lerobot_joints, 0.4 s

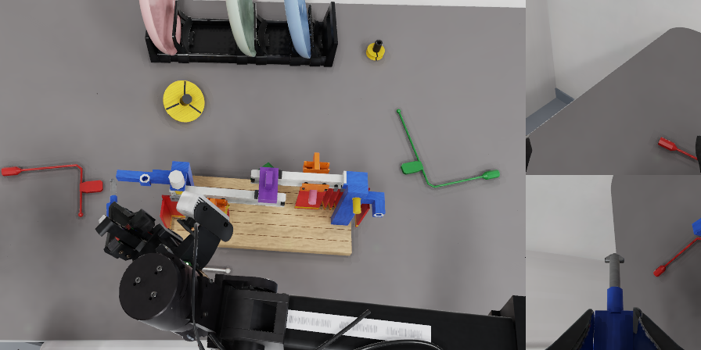R joints 79 95 81 -8 36 88, 199 160 284, 72 60 -35, -9 -42 -90, 21. L joints 66 23 46 -47 31 7, 161 431 274, 75 54 -38, 60 -80 6, 85. Camera -5 9 853, 42 -4 -91, 0 -100 4
{"right_j1.pos": 79.0, "right_j2.pos": 95.3, "right_j3.pos": 80.7, "right_j4.pos": -8.2, "right_j5.pos": 35.6, "right_j6.pos": 87.7, "right_grip.pos": 24, "left_j1.pos": 66.4, "left_j2.pos": 22.5, "left_j3.pos": 46.2, "left_j4.pos": -46.8, "left_j5.pos": 31.3, "left_j6.pos": 6.7, "left_grip.pos": 99}

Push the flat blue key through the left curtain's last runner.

{"right_j1.pos": 80.3, "right_j2.pos": 104.0, "right_j3.pos": 88.9, "right_j4.pos": -25.9, "right_j5.pos": 43.4, "right_j6.pos": 87.4, "right_grip.pos": 0, "left_j1.pos": 66.4, "left_j2.pos": 22.5, "left_j3.pos": 46.2, "left_j4.pos": -46.8, "left_j5.pos": 31.3, "left_j6.pos": 6.7, "left_grip.pos": 100}
